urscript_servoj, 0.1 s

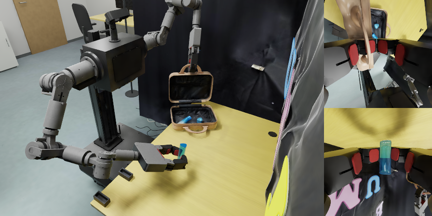R joints -76 50 73 -90 94 52 111, 577 -137 85, 48 76 -44, -86 49 -9, 4. L joints -104 40 83 -115 -152 72 -56, 338 353 330, 19 -40 -90, 49 -75 44, 2. Camera 933 -889 978, -46 68 -56, 83 56 0
servoj([-1.3313, 0.8786, 1.2825, -1.5780, 1.6489, 0.9039, 1.9385]) # right
rq_move(245) # right
servoj([-1.8081, 0.6991, 1.4558, -2.0071, -2.6615, 1.2618, -0.9695]) # left
rq_move(251) # left

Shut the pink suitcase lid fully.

servoj([-1.3470, 0.8742, 1.2987, -1.5687, 1.6808, 0.9037, 1.9125]) # right
rq_move(255) # right
servoj([-1.7558, 0.6757, 1.3725, -2.0090, -2.6382, 1.2486, -1.0277]) # left
rq_move(253) # left
